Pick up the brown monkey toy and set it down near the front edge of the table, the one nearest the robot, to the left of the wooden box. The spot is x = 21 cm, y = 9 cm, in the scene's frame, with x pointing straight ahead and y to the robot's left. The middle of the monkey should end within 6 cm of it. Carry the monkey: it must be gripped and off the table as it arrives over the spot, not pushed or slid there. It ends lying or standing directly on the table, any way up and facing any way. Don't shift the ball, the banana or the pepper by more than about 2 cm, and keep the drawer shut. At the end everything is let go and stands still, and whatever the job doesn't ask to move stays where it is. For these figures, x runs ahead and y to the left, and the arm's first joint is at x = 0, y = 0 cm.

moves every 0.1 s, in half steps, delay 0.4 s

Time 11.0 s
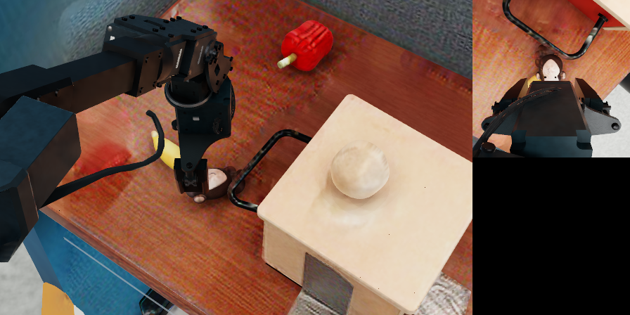C555 R487642350501600501504499600056

R506504497
R504504498
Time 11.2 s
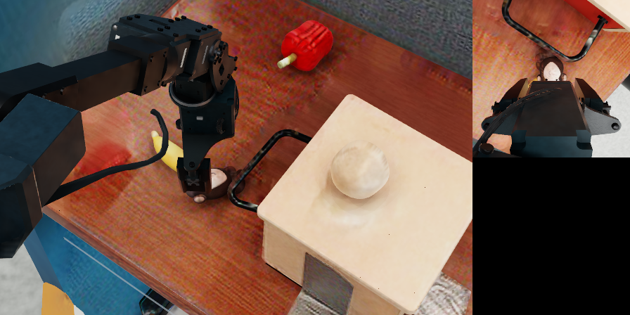C555 R488642350501600501506499600056

R504504498
R504502500
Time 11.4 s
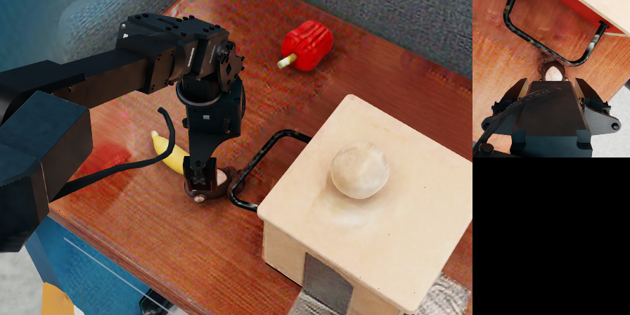C555 R489642351501600501507499600056

R504504498
hold
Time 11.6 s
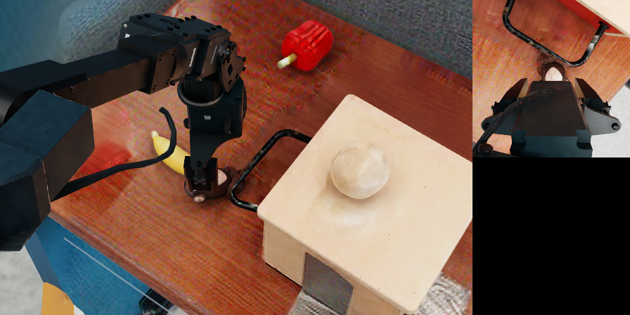C555 R489642351501600501508499600056

hold
hold
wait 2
